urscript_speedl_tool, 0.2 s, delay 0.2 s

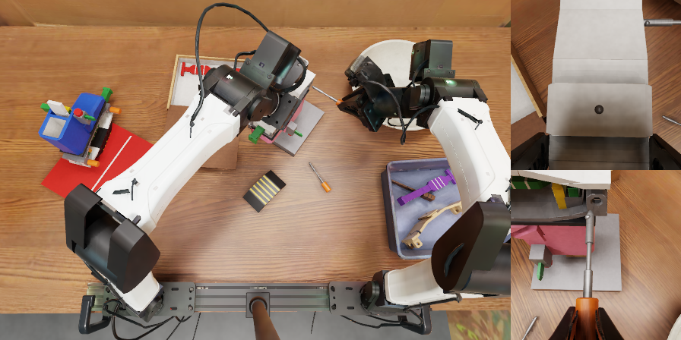R 202 630 350, -57 73 38, 57 3 82, 13. L 51 601 337, 30 85 44, 82 1 -57, 56. Camera 816, 1 95 30, 100 -1 0

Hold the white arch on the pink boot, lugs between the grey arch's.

speedl(in_tool([-0.003, -0.001, 0.001, -0.01, -0.01, 0.00]), a=5) # right
rq_move(255) # right
speedl(in_tool([0.000, 0.000, 0.000, 0.00, 0.00, 0.00]), a=5) # left
rq_move(215) # left
